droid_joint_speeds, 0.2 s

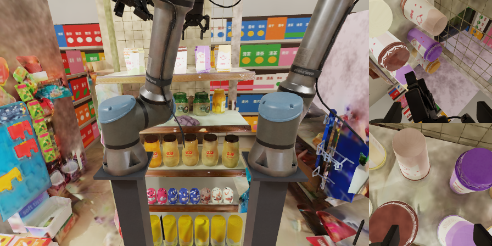R joints -36 -78 -94 -80 78 36, 434 17 158, 37 10 -92, 27 -96 0, 87. L joints -42 -68 -90 -147 34 0, 402 167 266, 43 -78 -45, 73 1 68, 88. Camera -565 2 112, 93 6 -36, 5 -100 -3

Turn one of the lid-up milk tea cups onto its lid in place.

[0.29, -0.17, 0.11, 0.02, -0.03, 0.16, 0.00, 0.00, 0.00, 0.00, 0.00, 0.00, 0.00, 0.00]
